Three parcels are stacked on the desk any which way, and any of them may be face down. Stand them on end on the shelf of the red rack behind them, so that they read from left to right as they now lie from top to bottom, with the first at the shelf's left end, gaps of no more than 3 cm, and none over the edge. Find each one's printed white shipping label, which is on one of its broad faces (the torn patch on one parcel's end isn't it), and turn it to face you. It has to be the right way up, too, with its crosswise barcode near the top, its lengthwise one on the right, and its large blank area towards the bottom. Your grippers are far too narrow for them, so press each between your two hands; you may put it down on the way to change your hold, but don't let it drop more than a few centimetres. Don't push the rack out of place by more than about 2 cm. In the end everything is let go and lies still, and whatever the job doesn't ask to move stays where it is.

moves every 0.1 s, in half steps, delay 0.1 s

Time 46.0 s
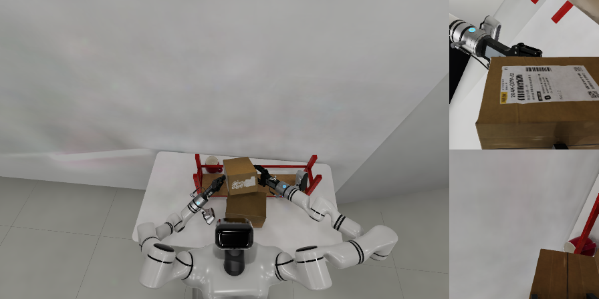C556 R534751383435536567507591459063e626708292 L502750379570454555485566574000e423748305

R450496507473504498500 L491506523473502481500
R448502507473504498500 L489514523472500484500
R446508508471504500500 L489520523472498486500
R447518510469506501500 L490528521470498486500
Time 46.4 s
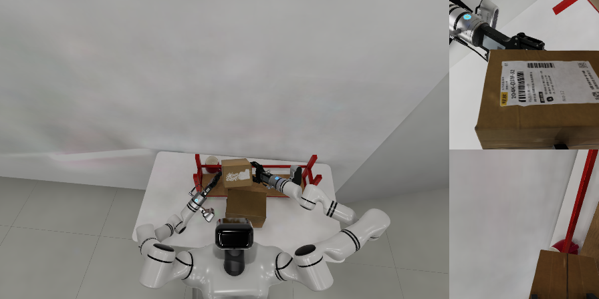C556 R530754387443552563506579439063e621702306 L497753386563459566493581558000e422748303

R445522512469506501500 L490532521471496488500
R445528512472504502500 L492538518471496490500
R448532514472504502500 L494540518471496490500
R450538513472504502500 L496544517474494493500
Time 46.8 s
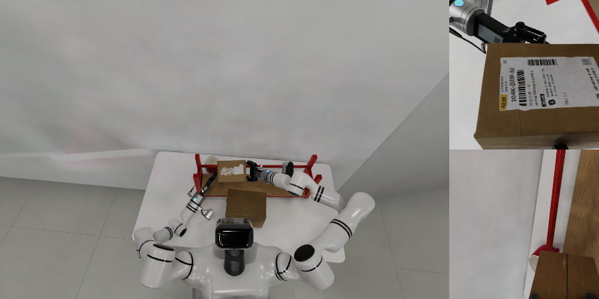C556 R525762391450568554502563423063e612699319 L492762392556470577498593537000e420749300

R448540516474504502500 L497546515476494493500
R452542515476504501500 L501546512476494495500
R454540514478502503500 L503544512479494497500
R456538514480500502500 L506538509483496496500
